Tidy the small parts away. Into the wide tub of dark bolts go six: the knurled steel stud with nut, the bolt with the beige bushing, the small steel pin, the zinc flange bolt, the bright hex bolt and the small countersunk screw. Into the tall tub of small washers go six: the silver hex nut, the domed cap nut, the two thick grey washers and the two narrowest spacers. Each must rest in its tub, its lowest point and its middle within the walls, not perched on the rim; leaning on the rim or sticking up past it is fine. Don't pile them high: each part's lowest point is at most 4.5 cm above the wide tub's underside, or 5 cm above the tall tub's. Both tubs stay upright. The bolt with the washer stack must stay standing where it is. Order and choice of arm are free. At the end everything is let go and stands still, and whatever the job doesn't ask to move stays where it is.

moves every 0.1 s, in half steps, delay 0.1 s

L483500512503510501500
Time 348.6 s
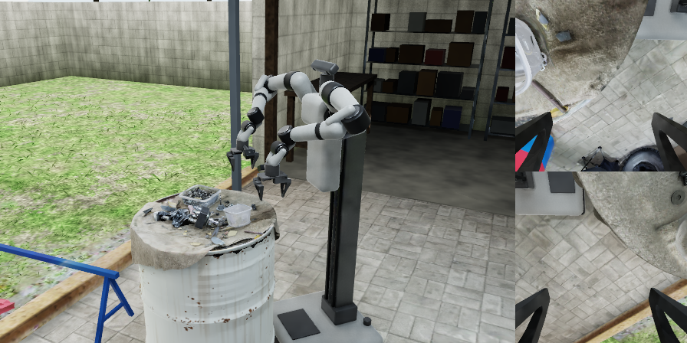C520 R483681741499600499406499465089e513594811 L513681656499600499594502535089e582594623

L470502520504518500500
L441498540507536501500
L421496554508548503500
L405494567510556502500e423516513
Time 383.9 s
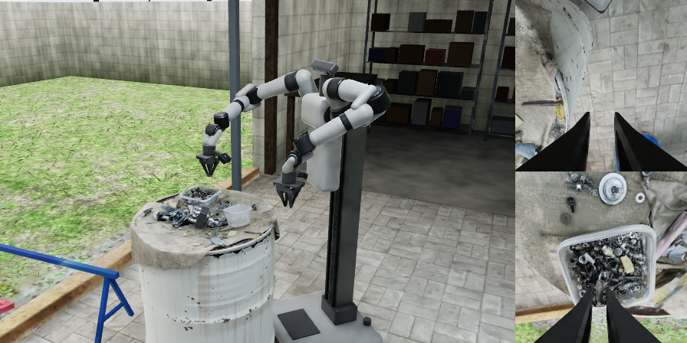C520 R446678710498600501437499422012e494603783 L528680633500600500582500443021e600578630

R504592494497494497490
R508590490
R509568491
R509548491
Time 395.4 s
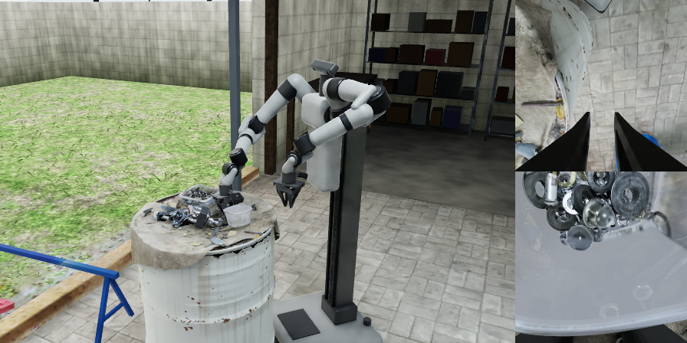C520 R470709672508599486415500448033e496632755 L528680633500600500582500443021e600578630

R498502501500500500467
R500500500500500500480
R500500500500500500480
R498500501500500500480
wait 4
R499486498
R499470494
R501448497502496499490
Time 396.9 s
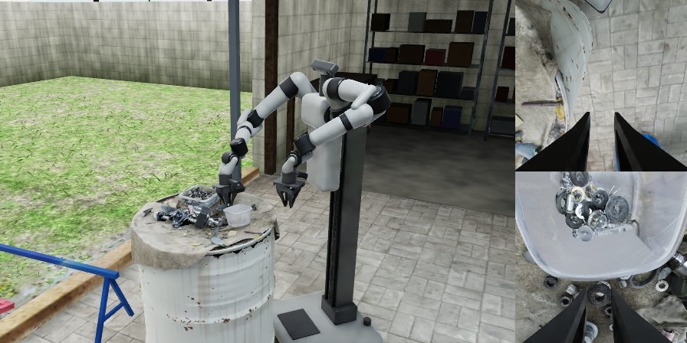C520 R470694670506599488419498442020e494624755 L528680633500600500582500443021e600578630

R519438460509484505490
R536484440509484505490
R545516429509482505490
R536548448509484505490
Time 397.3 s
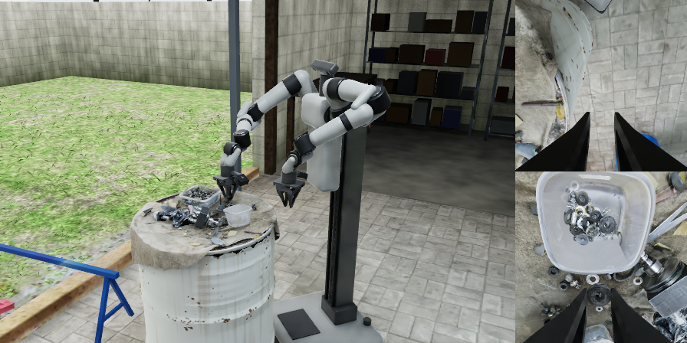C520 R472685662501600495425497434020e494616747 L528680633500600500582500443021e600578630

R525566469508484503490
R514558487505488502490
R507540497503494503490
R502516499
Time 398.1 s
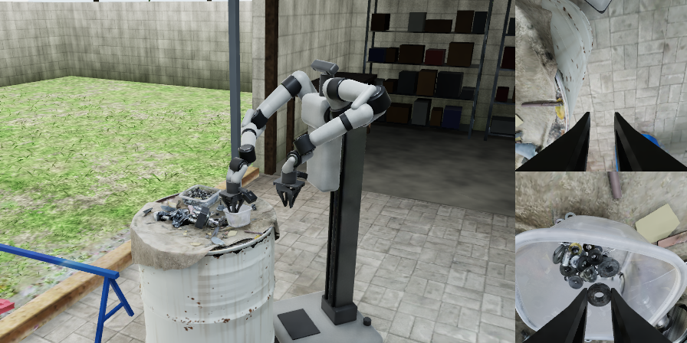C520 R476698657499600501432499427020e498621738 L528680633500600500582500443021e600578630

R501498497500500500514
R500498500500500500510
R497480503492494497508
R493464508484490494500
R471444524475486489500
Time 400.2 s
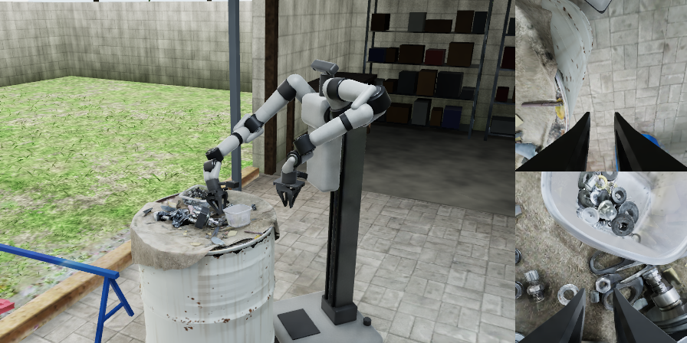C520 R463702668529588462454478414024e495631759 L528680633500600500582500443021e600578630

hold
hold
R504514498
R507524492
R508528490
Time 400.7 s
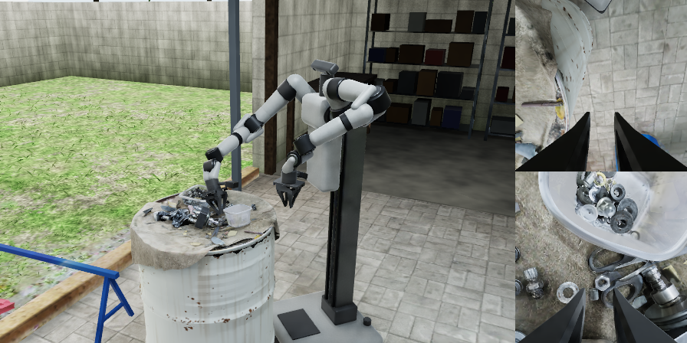C520 R462703668528588462453478414024e495631759 L528680633500600500582500443021e600578630

R515522484
R510512484
R508508488
R505504491
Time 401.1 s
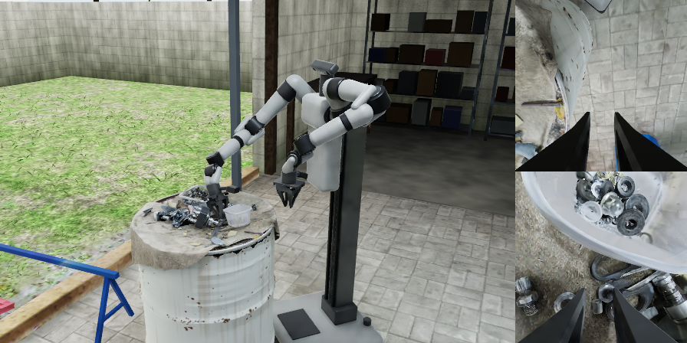C520 R463708667528588463453479414024e496633756 L528680633500600500582500443021e600578630

R505504491
R504504494500498500476
R505504496500498500476
R506506499500498500490
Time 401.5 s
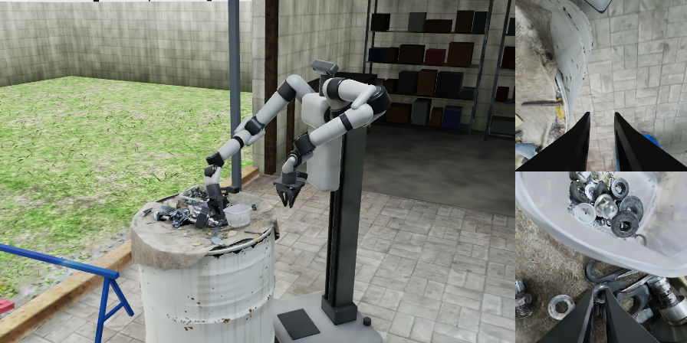C520 R463707666528588462453478414007e496633756 L528680633500600500582500443021e600578630

R507510501
R505510502
R505506502
R505506502
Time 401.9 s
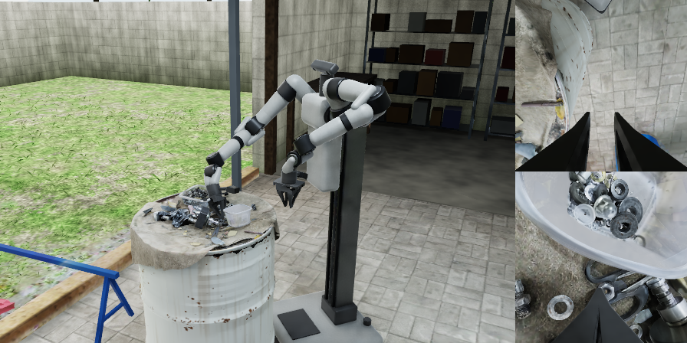C520 R463707666528588462454477414000e496633755 L528680633500600500582500443021e600578630

R504506500
R504504500
R503504501
R504504500
R503504501
R504504500
R503504501
R503504501
R503504501
R503504501
R503504501
R503504501
R503504501
R500496504
R497488508
R499478507505500502500
R498470505509500505500
R498468501512500508530
R498468496513500509530
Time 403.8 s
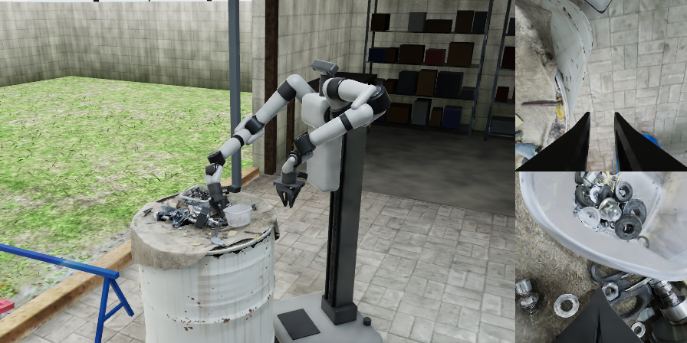C520 R464706667526590465453480414004e495632757 L528680633500600500582500443021e600578630

R501476497508498507521
R501482502
R496490506
R496492506
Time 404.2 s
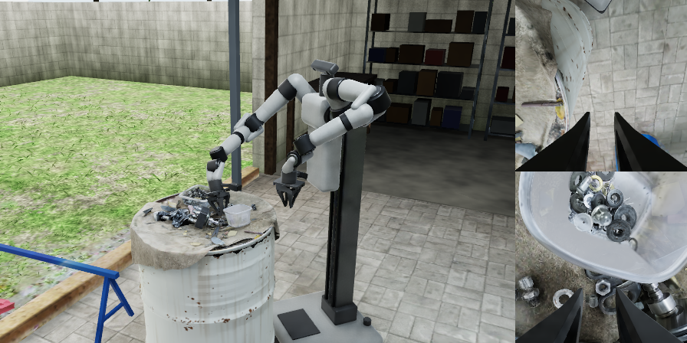C520 R464703666522592469454482413029e494630757 L528680633500600500582500443021e600578630

R499492503
R499492503
R499492503
R499492503
R500492500
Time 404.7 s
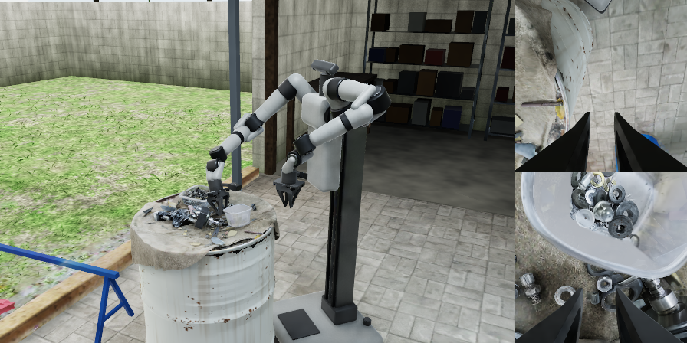C520 R463703667522593469454482413029e494629757 L528680633500600500582500443021e600578630

R502494499
hold
hold
hold
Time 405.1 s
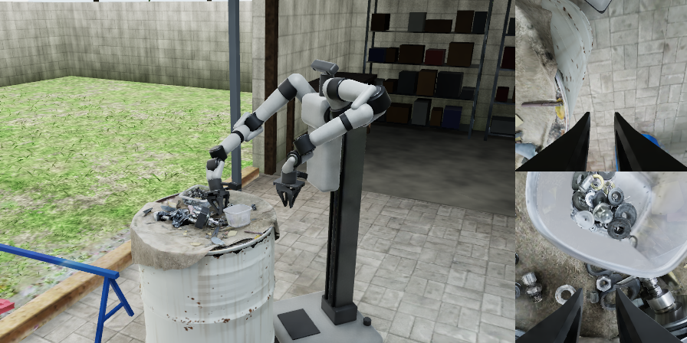C520 R464702667522593469455482413029e494629757 L528680633500600500582500443021e600578630

hold
R504516494
R507530490
R507530490
R509516485
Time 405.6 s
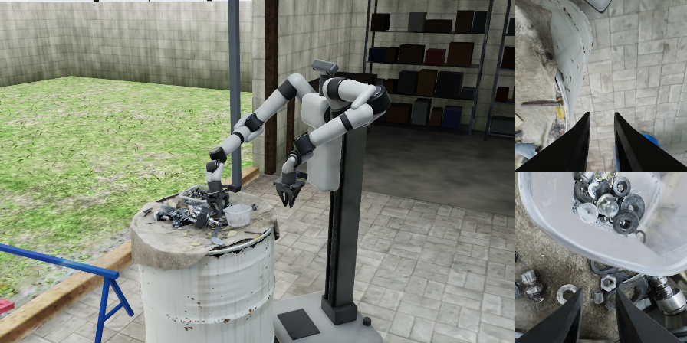C520 R463705667522593471454484413029e494629757 L528680633500600500582500443021e600578630

R503504488
R500502491
R498500492
R498500492
R498500492
R498500492
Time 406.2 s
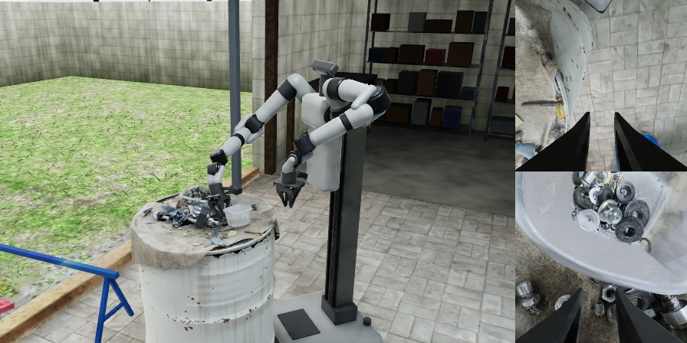C520 R464707667523593471454484413029e495631756 L528680633500600500582500443021e600578630

R499498494
hold
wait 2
R500500496
R500502496
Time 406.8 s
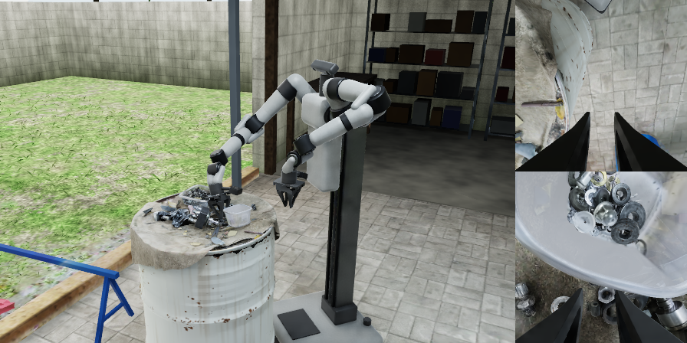C520 R464706666522593470454483413029e495631755 L528680633500600500582500443021e600578630

R502506495
R502508495
R503508497
R503506497
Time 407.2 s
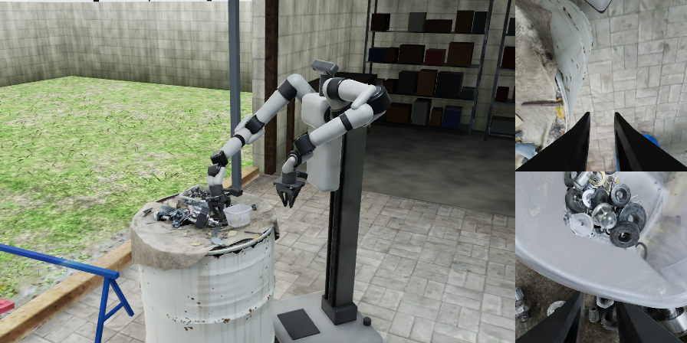C520 R465708665522593470455483413029e495631754 L528680633500600500582500443021e600578630

R501504497
hold
hold
hold
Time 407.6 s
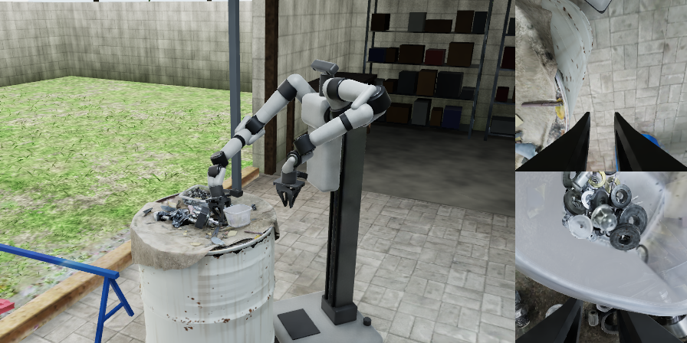C520 R465708665522593470455483413029e496631754 L528680633500600500582500443021e600578630

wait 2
R501500502
R502500505
R502500508
R503500507
R498500510500502500471
R501500506502502499471
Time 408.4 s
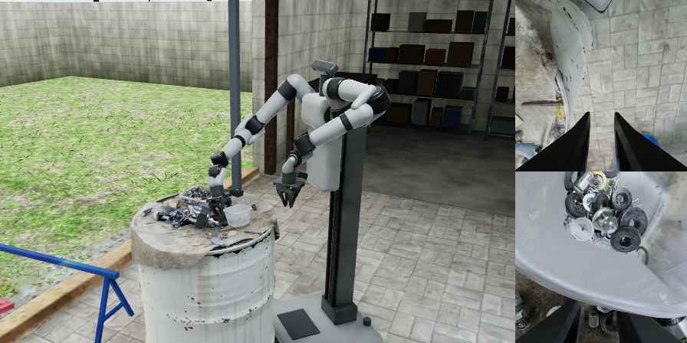C520 R465708665522593469455482413022e496632754 L528680633500600500582500443021e600578630

R501502506502502499485
R504502505502500499487
R504502505502500499487
R503500503502500499487
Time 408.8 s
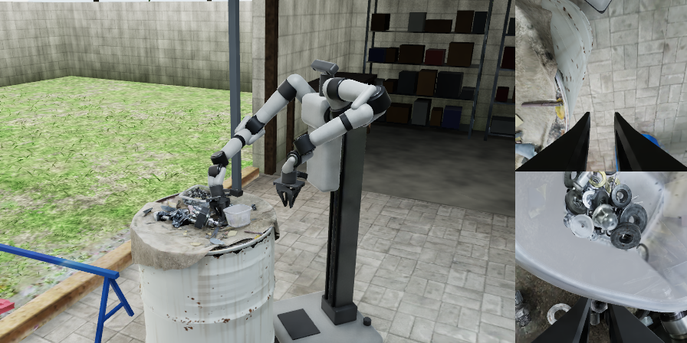C520 R465708665522593469454482413014e495632755 L528680633500600500582500443021e600578630

hold
hold
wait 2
R499482503
R502464504
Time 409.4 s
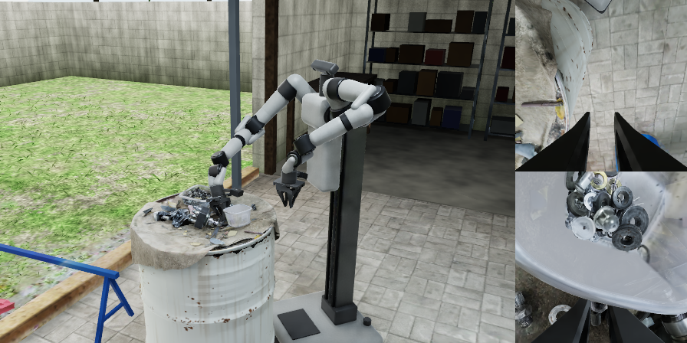C520 R466708665522593470454482413014e495631755 L528680633500600500582500443021e600578630

R495426509507506506490
R488400512515512513490
R499394494518514516490
R512404479521516517490
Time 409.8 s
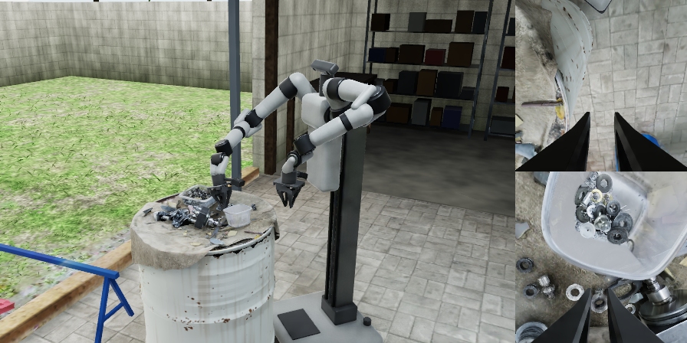C520 R466694667516596475448486415014e493624759 L528680633500600500582500443021e600578630

R541454450522514514490
R564492423521514512490
R564536424520514511490
R550558440520514511490
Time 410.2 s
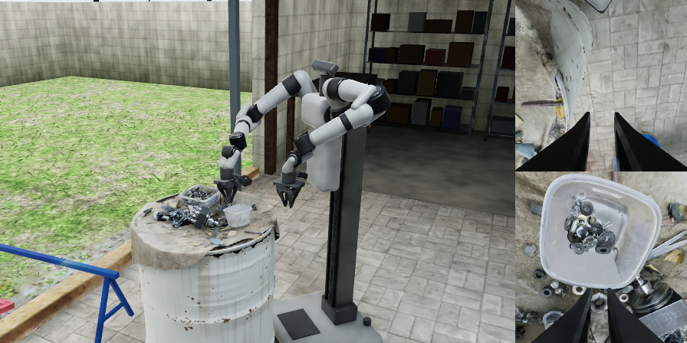C520 R473688659504599490438494421014e494618749 L528680633500600500582500443021e600578630

R527552463514512507490
R521540479510508502490
R507516486503504503490
R502502490
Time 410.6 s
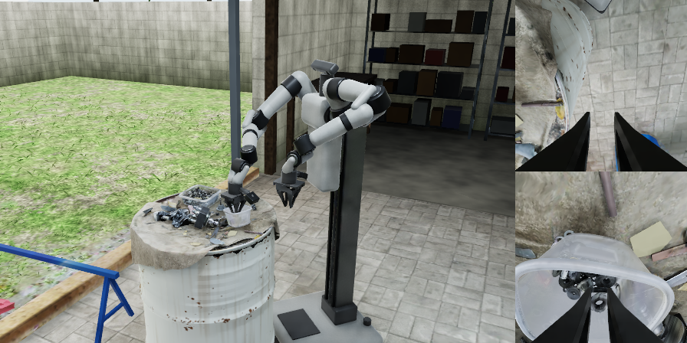C520 R478698653499600500432499427014e499621735 L528680633500600500582500443021e600578630

R503496492
R501496493
R501496493
R502496495
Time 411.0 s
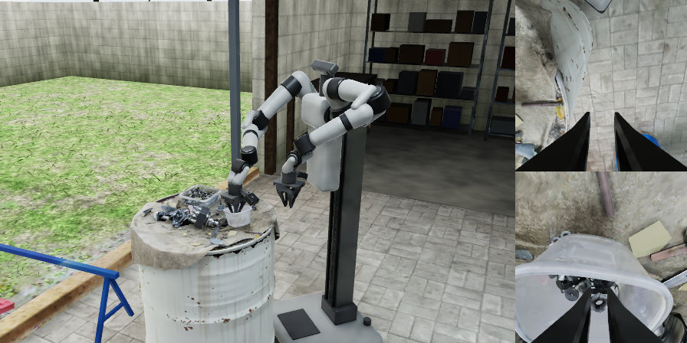C520 R478698653498600500432499427014e499621734 L528680633500600500582500443021e600578630

hold
hold
hold
R498500501502500499514
R499498503502500499512
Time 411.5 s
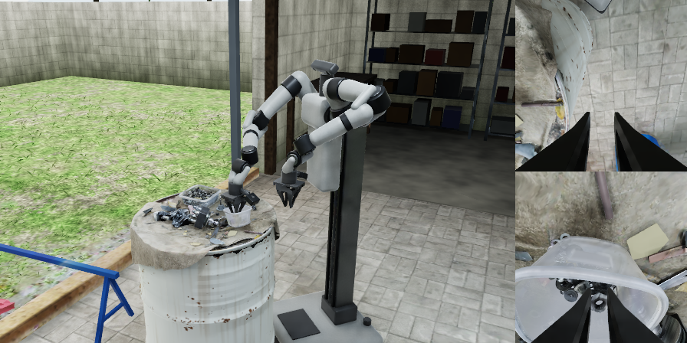C520 R478698652498600500432499426014e499621734 L528680633500600500582500443021e600578630

R497482508500494500510
R492466517501488502500
R480448547503480503500
R469444576505474502500
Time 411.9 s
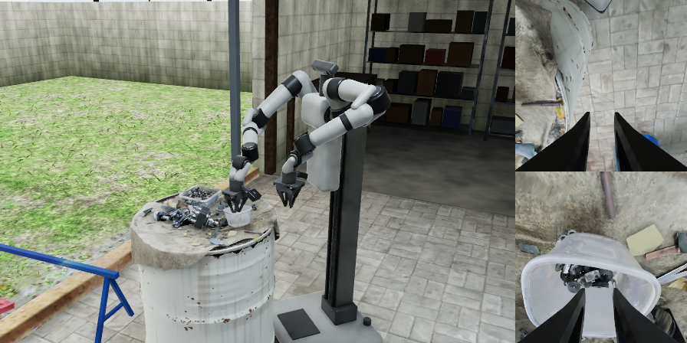C520 R478694652498600499436498423025e498620736 L528680633500600500582500443021e600578630

R456480606505470506495
R449518624505468506495
R457556612506470504500
R460568591504474505500e498498558
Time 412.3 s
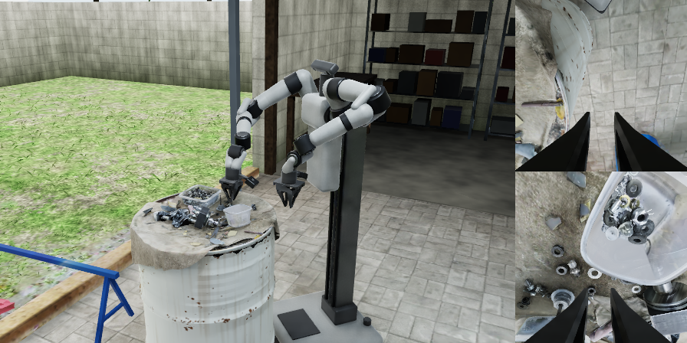C520 R471690672494600501458499409020e492613754 L528680633500600500582500443021e600578630

R476558548502484504500
R490546522501492502500
R493522503
R499510498
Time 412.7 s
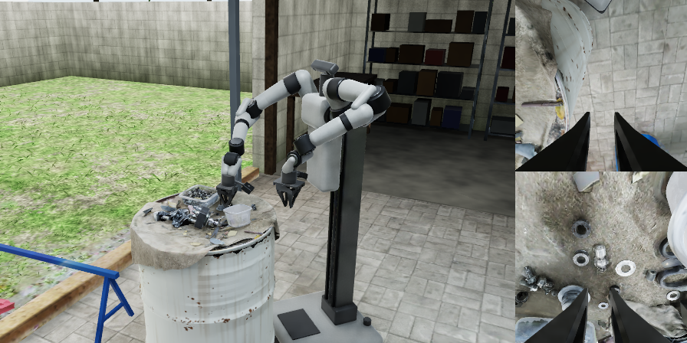C520 R467700682492600503467500406020e492614761 L528680633500600500582500443021e600578630

R502504495
R500502496
hold
hold
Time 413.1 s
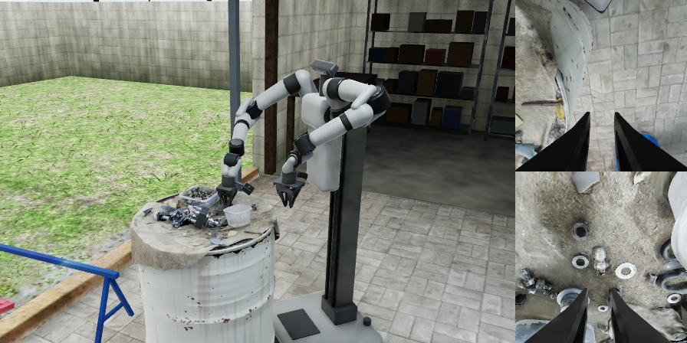C520 R467701682492600503467500406020e492614761 L528680633500600500582500443021e600578630

hold
hold
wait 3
R500516500
R500530500
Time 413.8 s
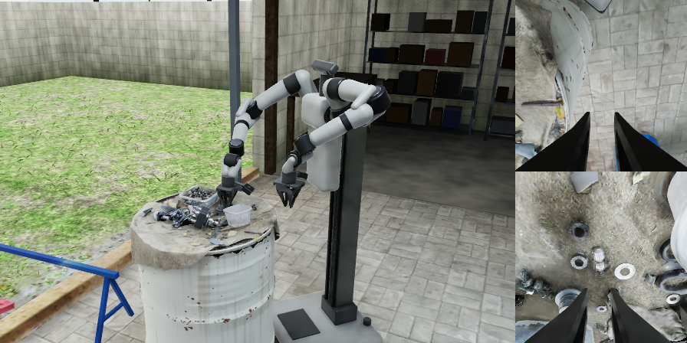C520 R467701682492600502468500405020e492614760 L528680633500600500582500443021e600578630

R501534502
R501528502
R499516498
R501510497
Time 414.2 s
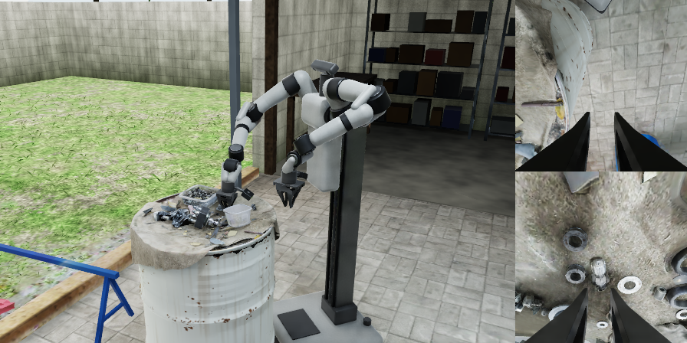C520 R466707682492600502468500405020e493617759 L528680633500600500582500443021e600578630

R502506499
R500504500
R498502501501500502480
R500502500501500502480
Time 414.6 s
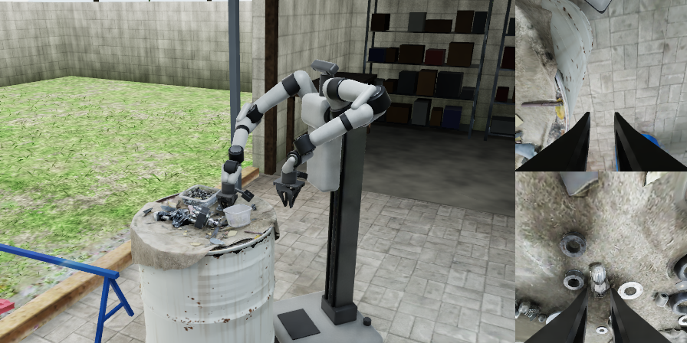C520 R466708682492600502468500405020e493618759 L528680633500600500582500443021e600578630

R502500499500500500491
R500500500500500500491
R500500500500500500491
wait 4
R502480499
R500460500
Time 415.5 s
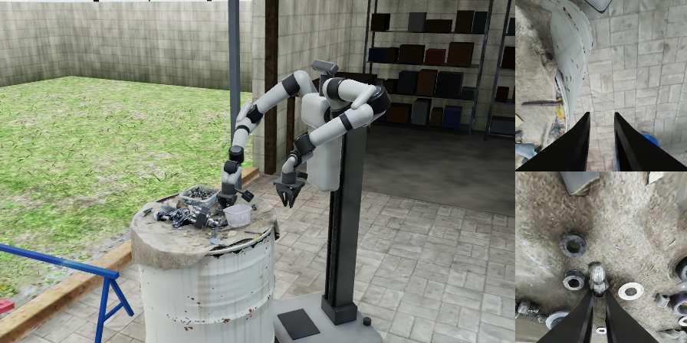C520 R466708682491600503468500405010e493618759 L528680633500600500582500443021e600578630

R493430508
R479410525501500497491
R458402543501498497491
R444398552499498498491
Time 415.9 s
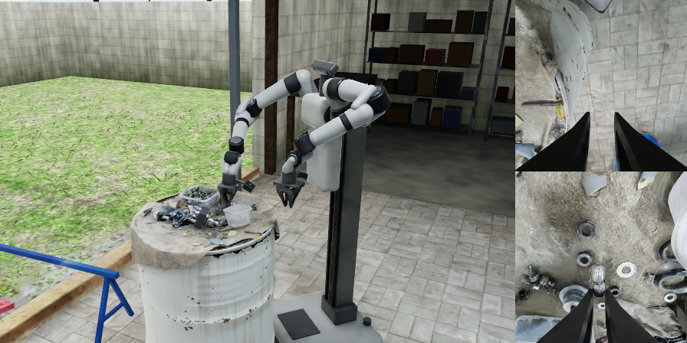C520 R467696683493600502471500404010e492611763 L528680633500600500582500443021e600578630

R431436566498498496491
R421472578498498496491
R412518591500500496491
R406544593498500495491
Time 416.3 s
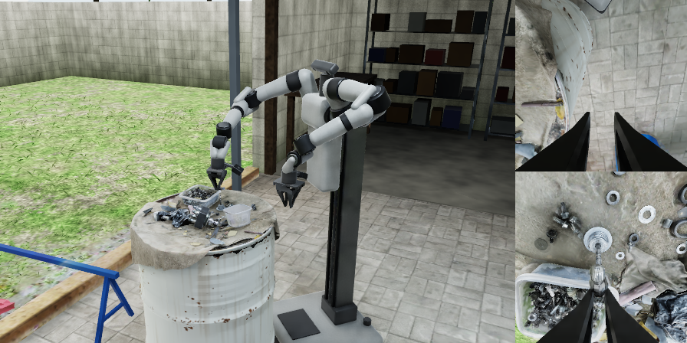C520 R454686695495600501476500403010e492604771 L528680633500600500582500443021e600578630

R417552582498498496491
R429550572498498496491
R452534544
R470522520497498499491
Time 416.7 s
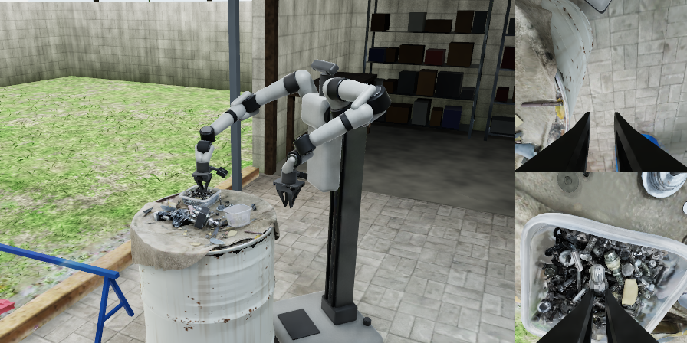C520 R438697713499600501477501403010e492609773 L528680633500600500582500443021e600578630

R489504496
R493494490
R493492494
R494492496
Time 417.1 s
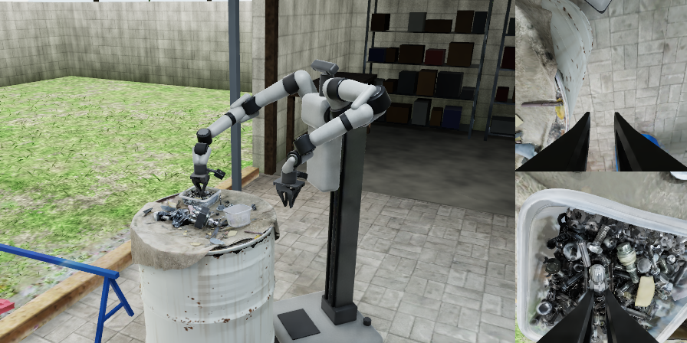C520 R437700715499600501479501402010e492611771 L528680633500600500582500443021e600578630

R492492497
R492492497
R495494498
hold
hold
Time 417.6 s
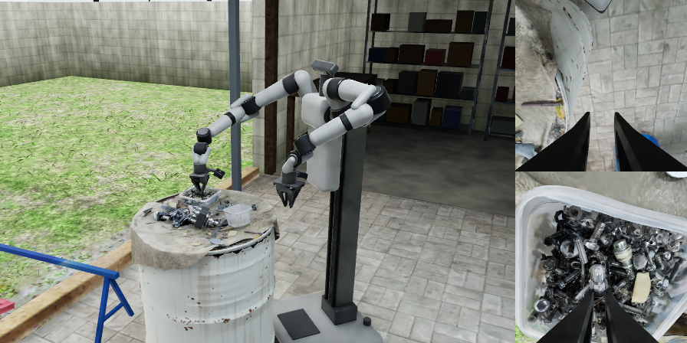C520 R436699714499600500479500402010e492611771 L528680633500600500582500443021e600578630

R496496502500502500514
R496496502500500500505
R508490498
R522484494
R552476485
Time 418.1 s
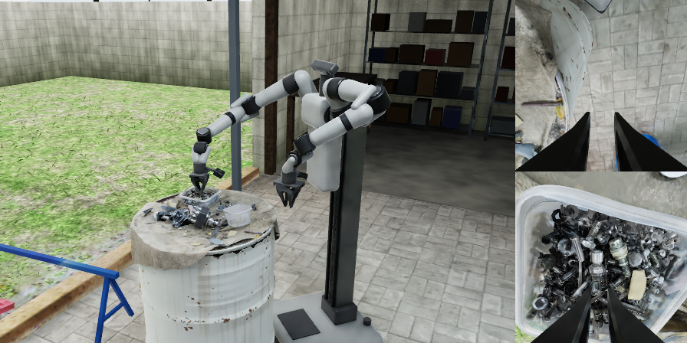C520 R437698713499600498479498402014e492611772 L528680633500600500582500443021e600578630

R571476487
R593488482504498498500
R605496479
R612512475504496498509
